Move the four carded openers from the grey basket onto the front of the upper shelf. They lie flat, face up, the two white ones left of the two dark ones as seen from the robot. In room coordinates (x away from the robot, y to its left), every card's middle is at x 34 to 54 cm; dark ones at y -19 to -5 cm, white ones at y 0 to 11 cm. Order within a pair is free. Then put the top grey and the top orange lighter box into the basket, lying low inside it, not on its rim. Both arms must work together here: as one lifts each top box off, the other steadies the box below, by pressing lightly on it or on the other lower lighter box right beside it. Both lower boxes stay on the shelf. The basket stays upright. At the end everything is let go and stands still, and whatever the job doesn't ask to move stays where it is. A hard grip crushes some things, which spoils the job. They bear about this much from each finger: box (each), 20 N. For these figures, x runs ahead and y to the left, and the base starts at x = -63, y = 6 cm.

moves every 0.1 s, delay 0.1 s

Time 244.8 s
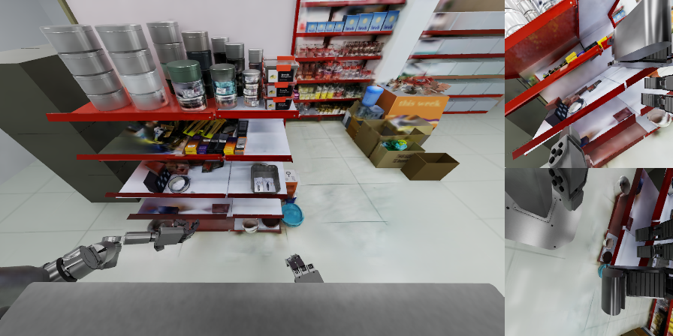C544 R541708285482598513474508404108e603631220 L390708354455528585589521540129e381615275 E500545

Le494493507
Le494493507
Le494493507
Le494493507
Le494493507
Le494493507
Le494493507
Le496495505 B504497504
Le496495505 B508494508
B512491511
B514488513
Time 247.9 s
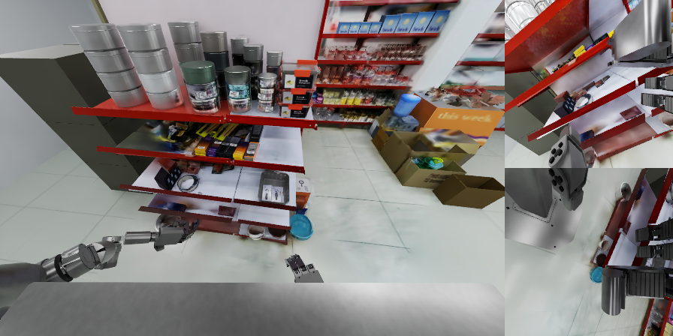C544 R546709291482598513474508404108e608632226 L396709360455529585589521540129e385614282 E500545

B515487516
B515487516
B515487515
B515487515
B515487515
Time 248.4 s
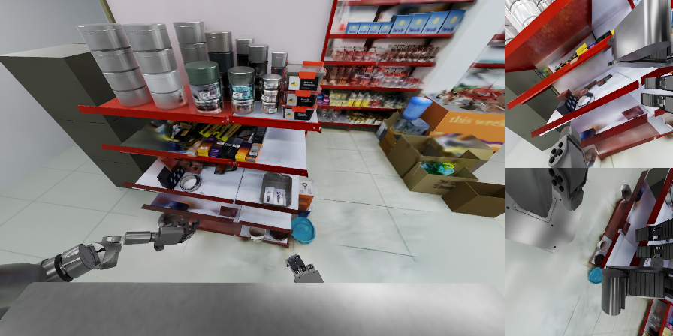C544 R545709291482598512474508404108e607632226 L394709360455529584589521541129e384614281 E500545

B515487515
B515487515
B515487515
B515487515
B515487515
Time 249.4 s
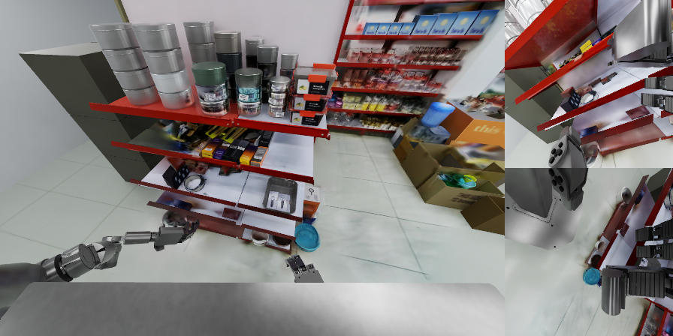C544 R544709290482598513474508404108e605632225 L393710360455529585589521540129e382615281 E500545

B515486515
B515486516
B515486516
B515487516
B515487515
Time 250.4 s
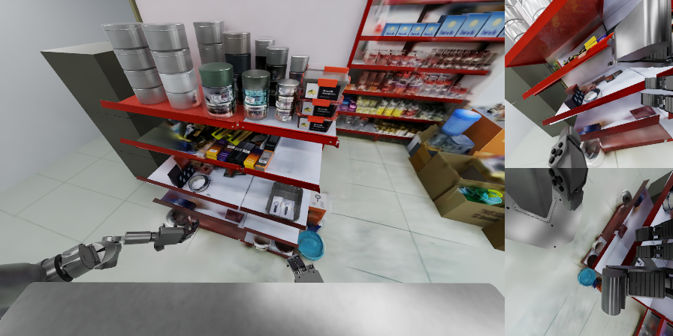C545 R544712291482598513474508404108e606635226 L393712360455529585589521540129e383617282 E500545

B515487515
B515487515
B515486515
B515486515
B515486515
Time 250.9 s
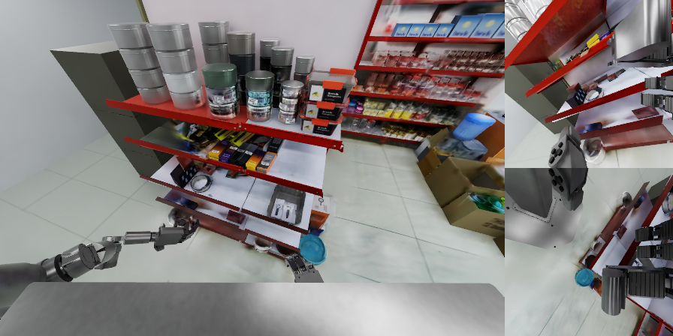C544 R545709290482598513474508404108e607632225 L394709359455529585589521540129e384614281 E500545

B515487516
B515487515
B515487515
B515487515
B515487515
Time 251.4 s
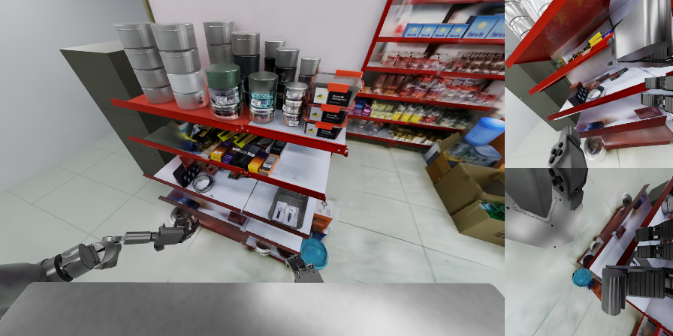C544 R542709291482598513473508404108e603632225 L393709362456529585589521539129e381615283 E500545

B514487516
B514487516
B514487516
B515487515
B515486515
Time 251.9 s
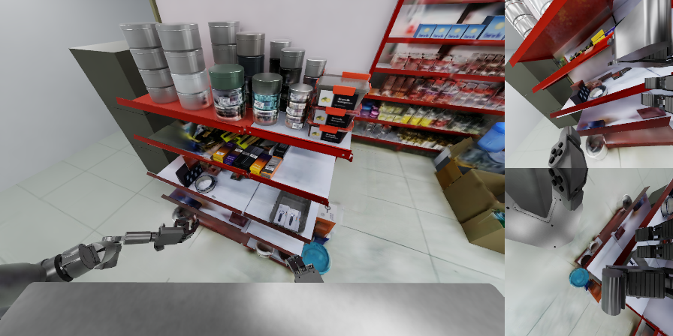C544 R543709288482598513474508404108e605632224 L393709358455529585589521540129e382614280 E500545

B515486515
B515486515
B515487515
B514487515
B514487515
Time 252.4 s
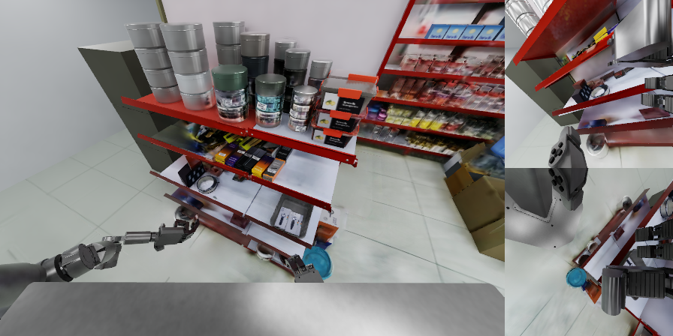C544 R546710294482598513473508404108e607633229 L396710364455529585589521540129e385615286 E500545

B514487515
B515487515
B515487515
B515487516
B515486516
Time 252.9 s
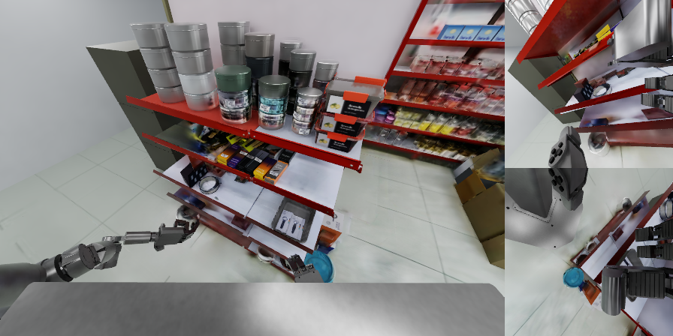C544 R543708292482598512475508404108e605631228 L392708360454529584589521541129e382613282 E500545

B514486516
B514486515
B514487515
B514487515
B515487515
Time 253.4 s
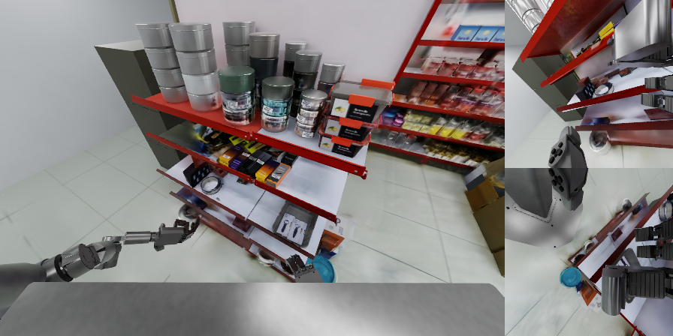C544 R545708291482598512475508404108e607631226 L395708359455529584589521541129e384613281 E500545

B515487515
B515487515
B515487515
B514486515
B514486516
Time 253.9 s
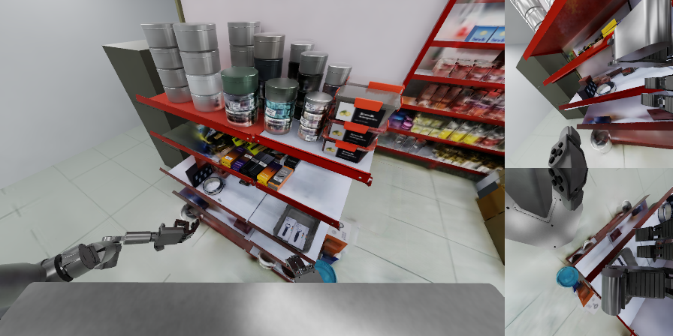C544 R545709293482598512475508404108e608632229 L395709361454529584589521541129e384614283 E500545

B514486516
B514487515
B515487515
B515487515
B515487515
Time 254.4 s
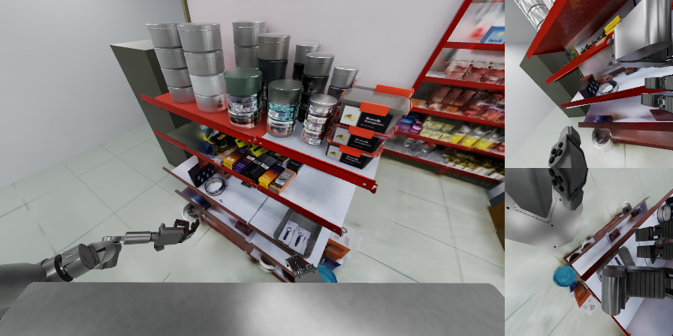C544 R542710290482598513474508404108e604633226 L392710360455529585589521540129e381615282 E500545

B514487515
B514487515
B514487515
B514486516
B514486516
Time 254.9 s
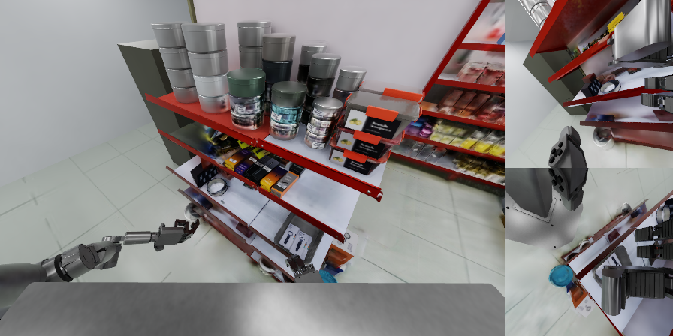C544 R542709289482598513474508404108e604632224 L392709359455529585589521540129e381614280 E500545

B514486515
B515487515
B515487515
B515487515
B515487515
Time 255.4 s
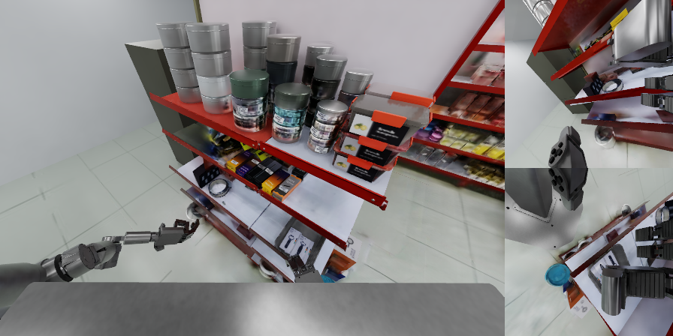C544 R541711289482598513474508404108e602634224 L390711359455529585589521540129e379616280 E500545

B514487515
B514487515
B514487515
B514487516
B514487515
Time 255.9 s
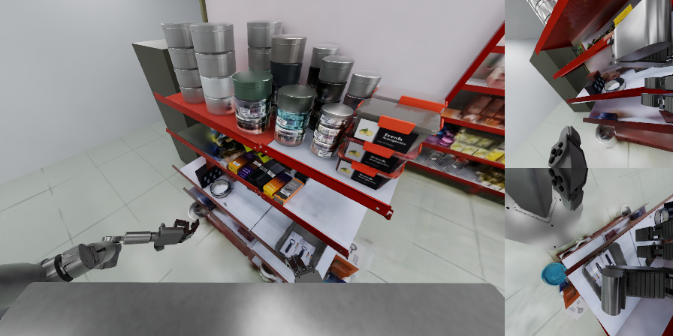C544 R541707292482598513474508404108e603630228 L391707362455529585589521540129e380612284 E500545

B515487516
B515487515
B515487515
B515487516
B515487516
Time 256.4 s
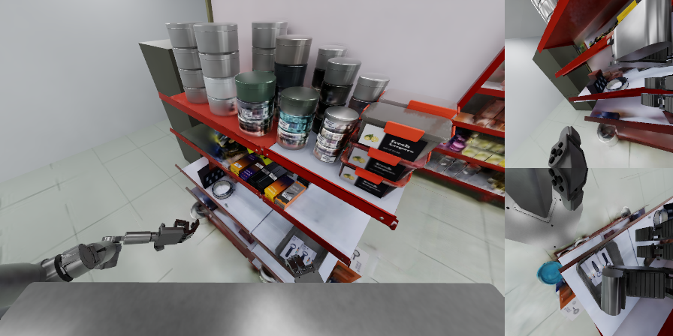C544 R544709291482598513474508404108e606632226 L394709360455529584589521540129e383614282 E500545

B515488516
B511491511
B508495507
hold
hold
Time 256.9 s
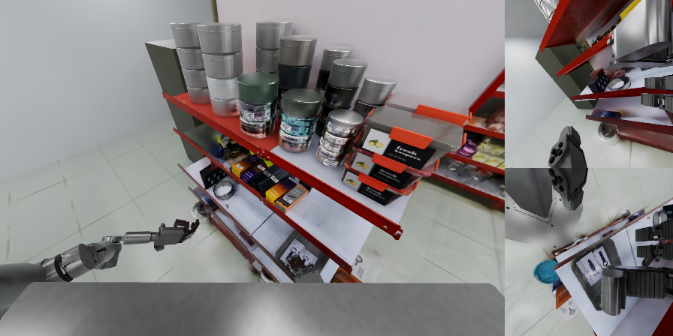C544 R543711289482598513474508404108e604634224 L392711359455529585589521540129e381616281 E500545

hold
hold
hold
E275551
E275551
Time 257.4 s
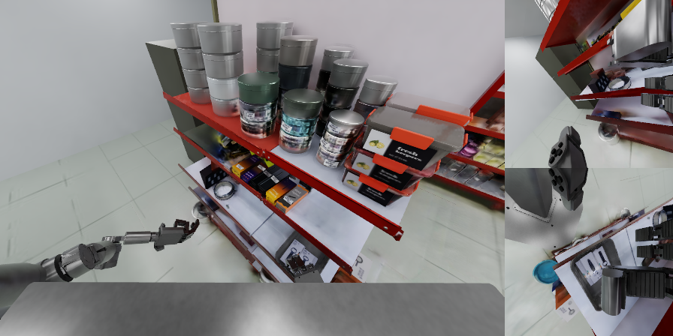C544 R543711289482598513474508404108e604634224 L392711359455529585589521540129e381616281 E496546

E322518
E393501
E464500
E495500
hold
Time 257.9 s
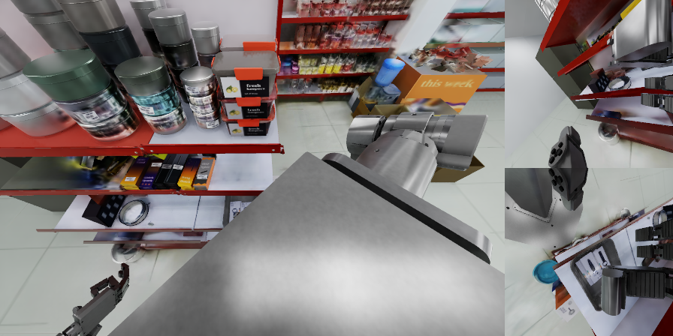C554 R490707303478598496550508413108e579631301 L334707246408529528535521591129e382613183 E455555

hold
R499505502 L501506500
R498509505501499500500 L500512500
R498512505 L500516500
R498512505500499500500 L501516500
R498510505 L500513500
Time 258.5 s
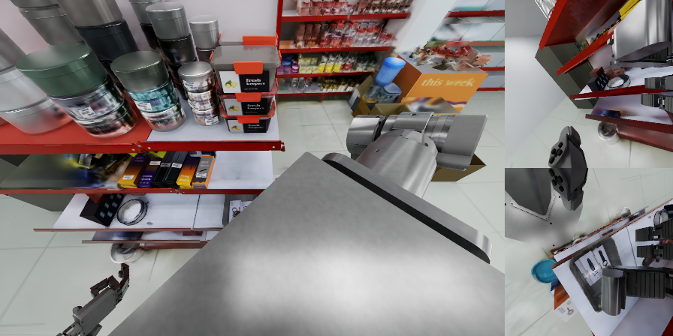C554 R489706309478598497550509414108e581630306 L334707250408528528535521591129e382612187 E455555

R498510505 L500513500
R497511505500499500500 L500514500
R498512505 L500515500
R498512505500498500500 L500515500
R498510504 L500513500
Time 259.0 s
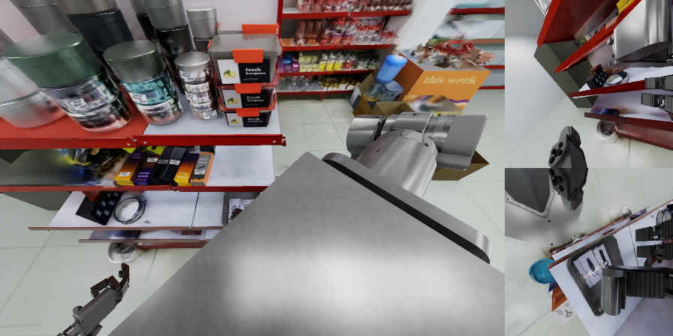C554 R490707308478598497552508415108e584633305 L336711246408529528535521591129e383615183 E455555

R498510505 L500513500
R498511505 L500514500
R498512505500499500500 L500515500
R497512505 L500515501
R498510505 L500513501
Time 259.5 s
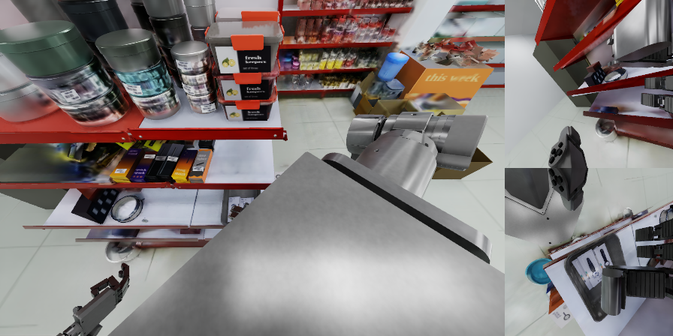C554 R490708309478598496553508416108e587635306 L337713244408528528535521591129e384618182 E455555

R498510505500499500500 L500513500
R497511505 L500514500
R497512505500499500500 L500515500
R498512505 L500516500
R498510505500499500500 L500513500
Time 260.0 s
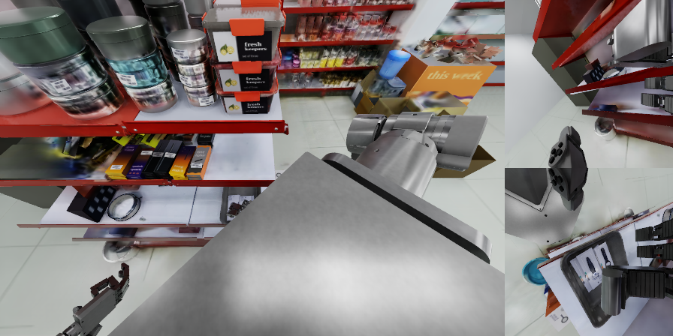C555 R491701317478598496554508416108e591630314 L339708251409528529535521591129e386613188 E455555

R498511504 L500513500
R498511505500499500500 L500514500
R498512505 L501515500
R497512506500499500500 L500515500
R498510505 L500513500
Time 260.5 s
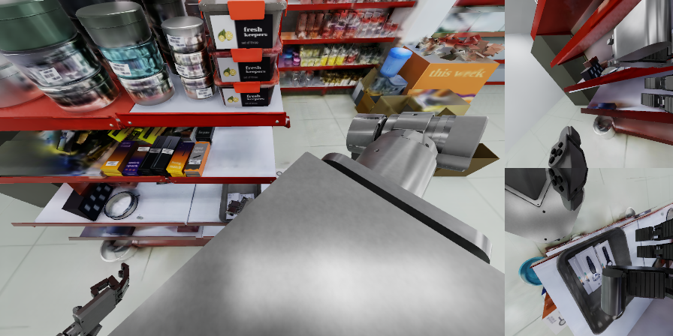C555 R489700315479598495556509418108e591630312 L339708244408528528534521592129e386613182 E455555

R498510505501499500500e505513500 L501514500
R497511505e505514500 L500514500
R498512504500499500500 L500515501e494512502
R498512505 L501516500e491508503
R498510505500499500500 L500512500
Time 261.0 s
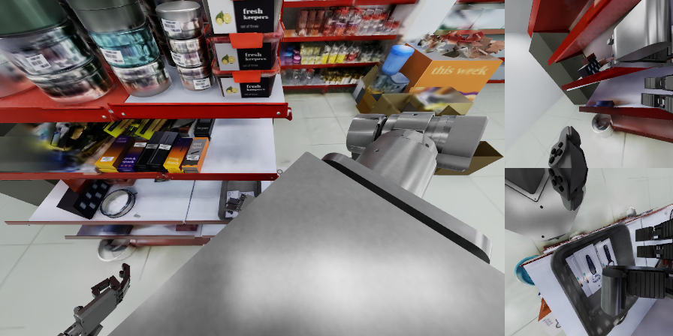C554 R482696317479598496558509419108e588627314 L335707245408529528535521591129e381611182 E455555

R499507505 L500513500
R500505507500498499500 L500514500
R500505508 L500515500
R501505509 L500515500
R501505507499499500500 L500513500
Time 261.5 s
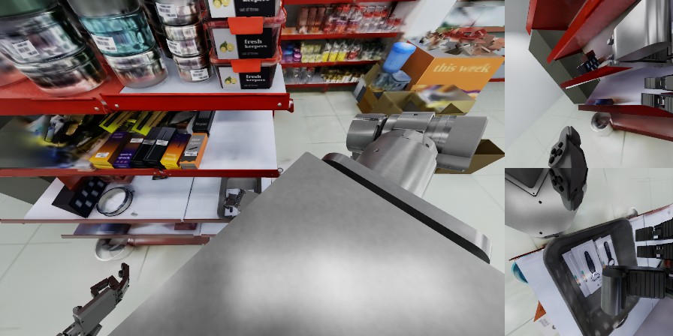C555 R483698319479598495560509420108e591632317 L335713242408528527534521592129e382617180 E455555

R500505506 L500513500
R500505507500498499500 L500514500
R500505508 L500515500
R501506508 L500516500
R501505507500499499500 L500513500
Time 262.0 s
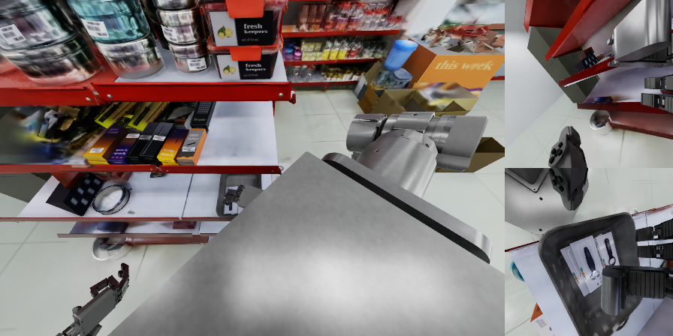C554 R486688327480598494561508421108e598624325 L338707248408528528535521591129e384611185 E455555

R501505507 L500513500
R500505507500498500500 L500514501
R500505507 L500516500
R501506508500499499500 L501516500
R500505507 L501513500
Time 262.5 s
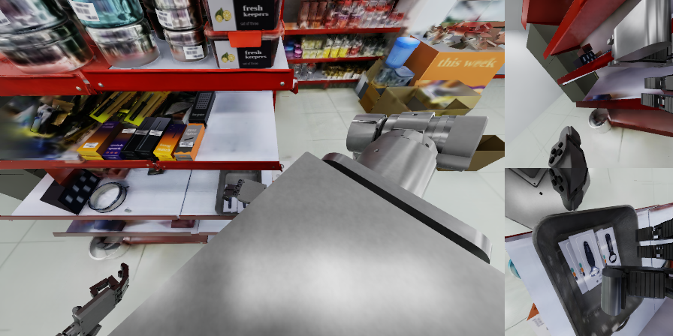C555 R485685327481598494563507423108e600624324 L337709244408528529535521591129e383613181 E455555

R500505507499499500500 L500513500
R501505507500498500500 L500514500
R501505507 L500514500
R500504507500499499500 L500513500
R500504506 L500511500
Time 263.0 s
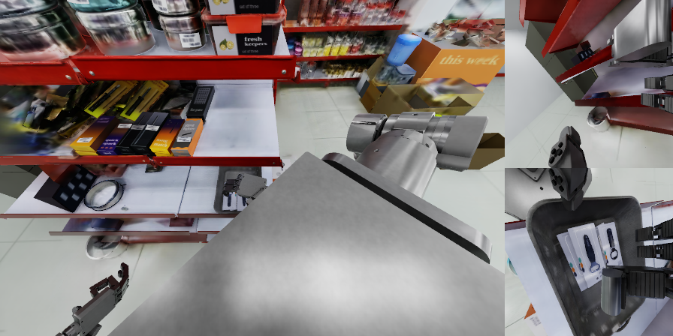C554 R491681334482598493565506424108e607622332 L342710247408528528535521591129e388614184 E455555

R501504504 L500508500
R501504505500499500500 L500505500
R500504506
R500503507500499499500
R500503506
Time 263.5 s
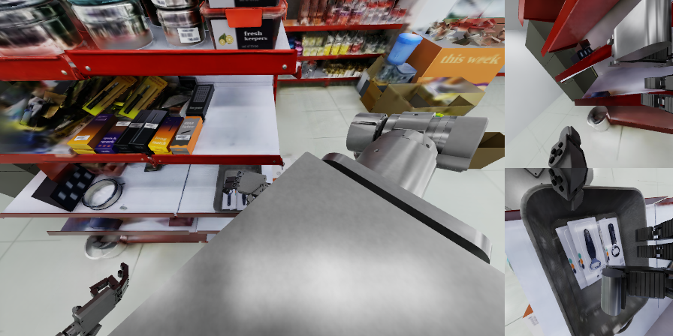C554 R482677333483598492566505425108e599617332 L333706243408528528534522592129e380610180 E455555

R500503505500499500500
R500503505
R500502504500499500500
R500502503
R501502503
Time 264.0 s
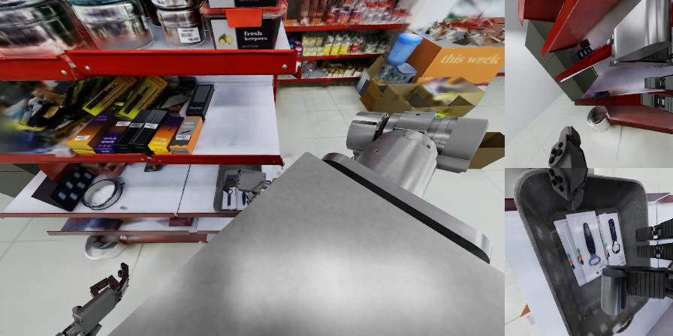C554 R482678336483598492567505426108e598616335 L333706243408528528534521592129e380610180 E455555

R501502503500499499500
R500502503
R500501503
R500502503
R500502502
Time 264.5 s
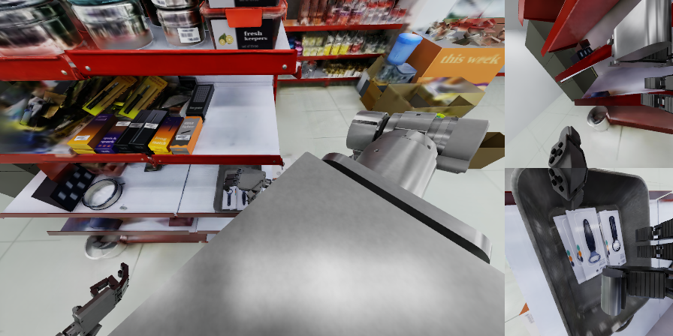C554 R482678338484598492568505427108e598615336 L333706243408528528534521592129e380610180 E455555

R500501502
R500501502
R500502502500499500500
R500502502
R500501503
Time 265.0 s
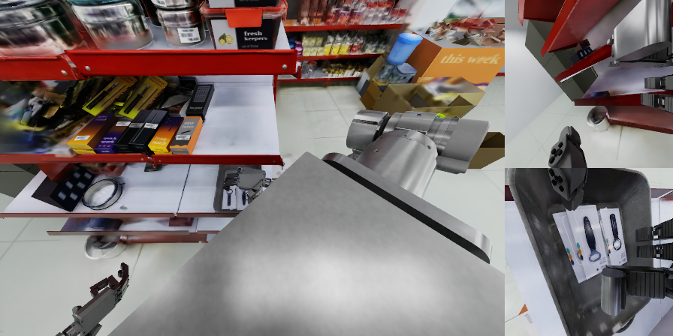C554 R482679339484598491569504427108e597614338 L333706243408528528534521592129e380610180 E455555

R500501502
R500502502
R500502502
R500501502
hold
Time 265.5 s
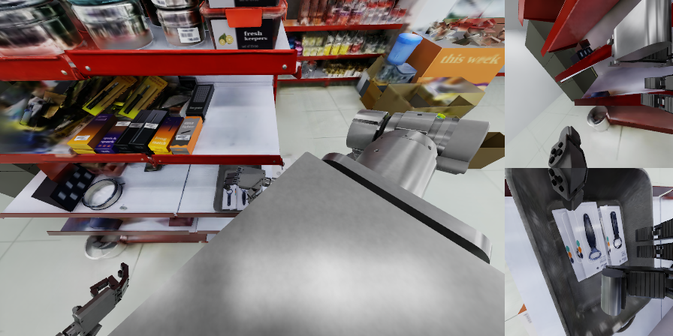C554 R482679340484598491569504427108e597614339 L333706243408528528534521592129e379610180 E455555

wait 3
R500502506500498499500
R500503511499497498500
R500503514500498497500
R499503514500498497500
R499503514500498498500
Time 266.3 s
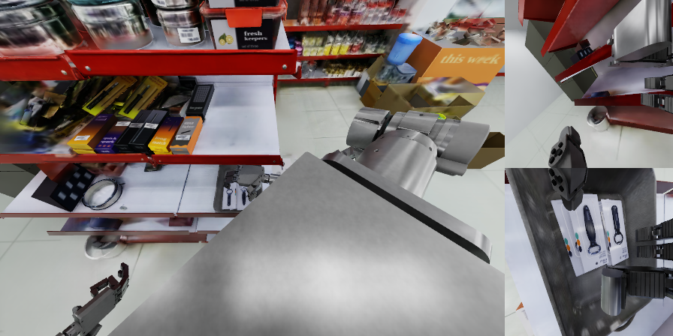C554 R482680344488599490571502430108e595611343 L333706243408528528534521592129e380610180 E455555

R500502513500498498500
R500502513500498498500
R500503514500498498500
R500503514500498497500
R499503514500498497500
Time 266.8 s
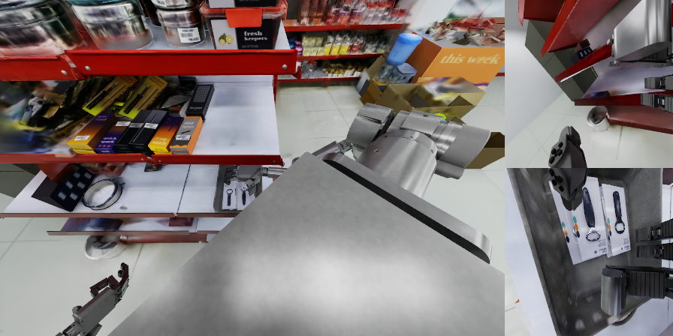C554 R482681352492599489574498432108e593607350 L333706243408528528534521592129e380610180 E455555

R499503514
R499502513500499498500
R500503513500498497500
R500505514501498496500
R499505514501498496500
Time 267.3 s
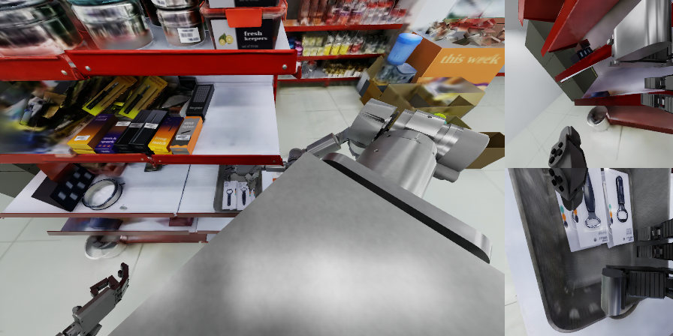C554 R482683359497599488575494435108e589604356 L333706243408528528534521592129e380610180 E455555

R499504513500499497500
R500504514501499497500e496498503
R500504513500498496500e495498504
R500503509501499497500
R499505505502500497500
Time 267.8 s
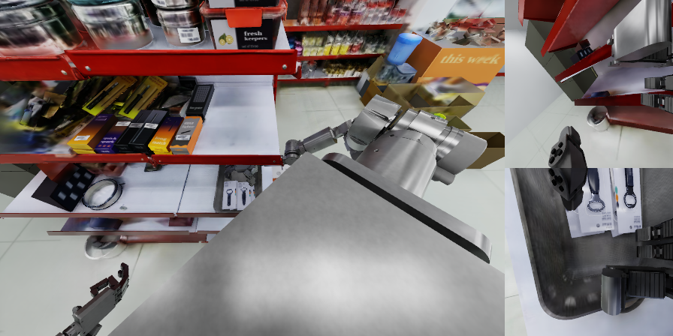C554 R482685365505599488577489437108e586601359 L333706242408528528534521592129e380610180 E455555

R499510501501500496500
R499509499
R500507497
R500504495
R499501493
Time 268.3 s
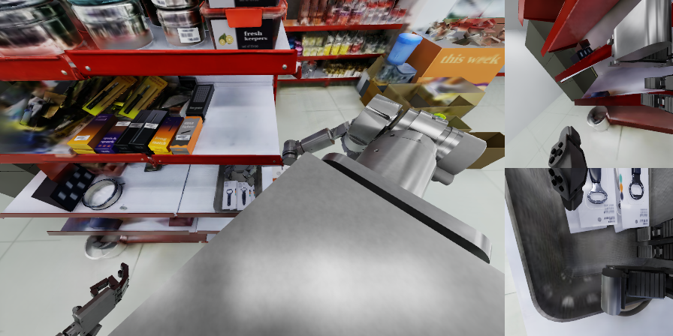C554 R482689366508599490576487437108e584603358 L333707242408528528534521592129e380610180 E455555

R500501491
R500501491
R500501492
R500501492
R500501491
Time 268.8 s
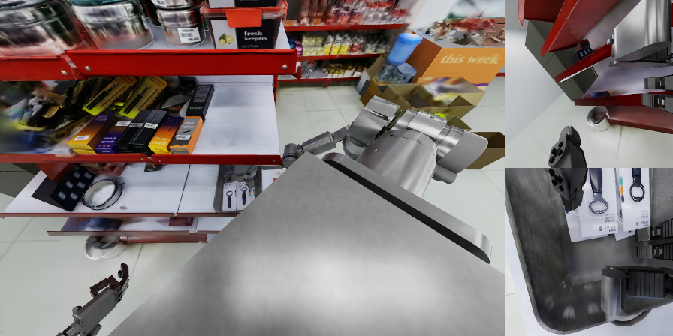C554 R481689362508599491576488436108e586605356 L333707242408528528534521592129e380610180 E455555

R500500491
R500500493
R500501495
R500499496
R500496497
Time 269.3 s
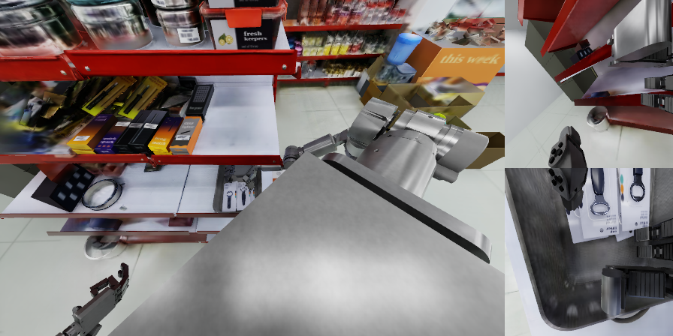C554 R482688361508599493576489436107e587606354 L333707243408528528534521592129e380610180 E455555

R500495498
R500496498
R500495497
R500493497
R500492497497501500500
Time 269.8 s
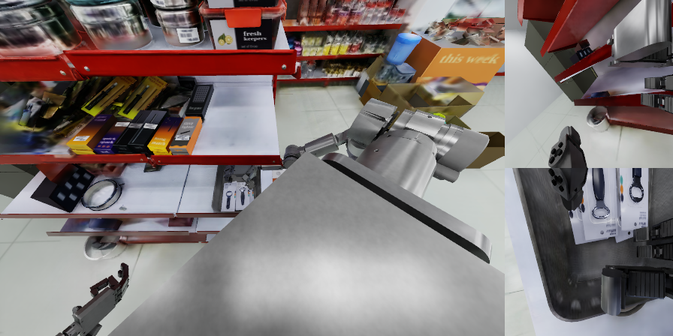C554 R481685360508599492576489436107e589605354 L333707242408528528534521592129e380610180 E455555

R499492496495502499500
R500493498491501499500
R500493499488501499500
R500496501494500499500
hold
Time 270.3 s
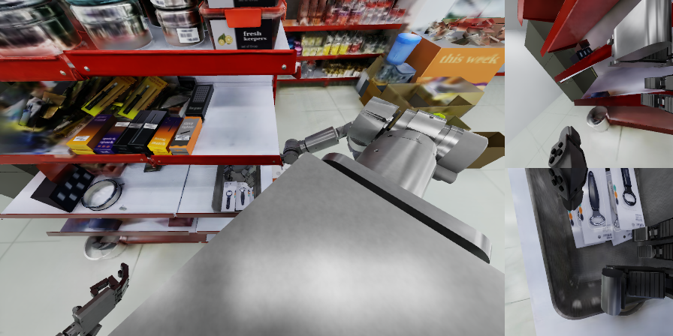C554 R481681360509598480575480437106e589601358 L333707242408528528534521592129e380610180 E455555

hold
hold
R500501498
R500501498
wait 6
R497498499493501500495
R495496499487502501495
R493495500489503502492
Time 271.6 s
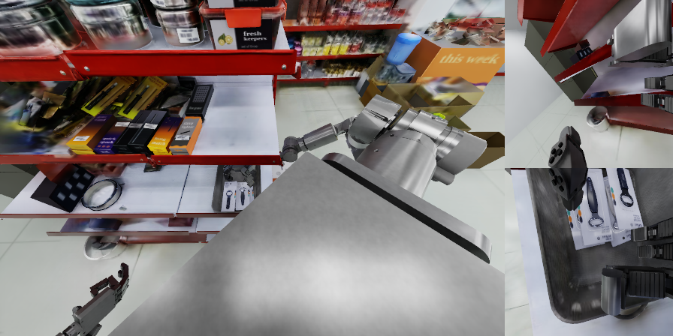C554 R481680360509596473574475438103e587599360 L333707242408528528534521592129e380610180 E455555

R492496499491503503492
R491496498491503504492
R492497498492503503492e498506496
R492496497492503503492e500508494
R493497496492503503495
